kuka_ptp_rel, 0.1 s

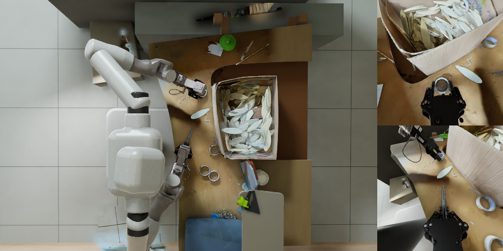R joints -9 40 -54 -126 4 41 12, 193 41 13, 25 67 -70, 94 -34 1, 10. L joints 65 46 -19 -126 -32 18 -9, 269 303 18, 65 -30 -70, -42 -91 0, 45. Camera 170 168 1989, 2 -2 -100, 100 0 2

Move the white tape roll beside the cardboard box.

R: PTP_REL {A1 0.05, A2 -0.05, A3 0.03, A4 -0.04, A5 0.03, A6 0.09, A7 0.05}
R: GRIP(24.5)
L: PTP_REL {A1 0.00, A2 0.00, A3 0.03, A4 0.06, A5 0.01, A6 -0.05, A7 0.00}
L: GRIP(58.3)
